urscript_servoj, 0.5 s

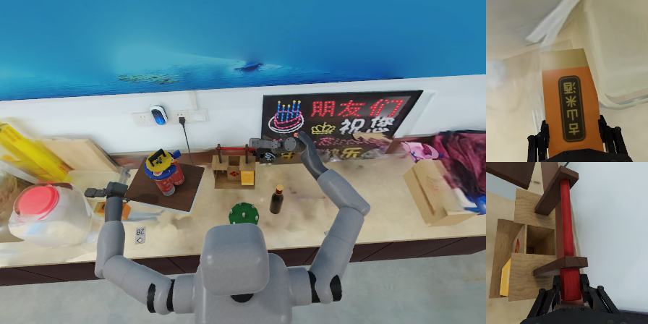R joints 85 38 -85 -65 33 6 46, 630 -75 276, 42 67 -61, 86 -8 51, 25. L joints -46 55 40 -53 -124 16 75, 454 644 66, 8 46 -88, 99 -17 0, 62. Camera -85 -13 1249, 55 -1 -83, -5 -100 -2
servoj([1.4768, 0.6602, -1.4783, -1.1380, 0.5706, 0.0997, 0.7985]) # right
rq_move(166) # right
servoj([-0.8085, 0.9655, 0.7021, -0.9317, -2.1627, 0.2781, 1.3010]) # left
rq_move(36) # left

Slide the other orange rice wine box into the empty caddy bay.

rq_move(255) # right
servoj([-0.7071, 1.0757, 0.7042, -1.0714, -2.2466, 0.2215, 1.2963]) # left
rq_move(180) # left
